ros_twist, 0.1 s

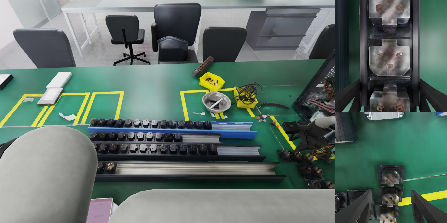R 432 -459 94, 4 18 -98, 99 -10 2, 49. L 350 479 48, -1 -43 -90, -100 1 1, 62. Base. Camera 62 60 670, 70 0 -72, 0 -100 0

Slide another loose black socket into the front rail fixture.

right_twist: {linear: {x: 0.013, y: -0.004, z: -0.012}, angular: {x: 0.00, y: -0.03, z: 0.02}}
right_gripper: {position: 0.050}
left_twist: {linear: {x: 0.000, y: 0.000, z: 0.000}, angular: {x: 0.00, y: 0.00, z: 0.00}}
left_gripper: {position: 0.021}
cmd_vel: {linear: {x: 0.000, y: 0.000}, angular: {z: 0.00}}
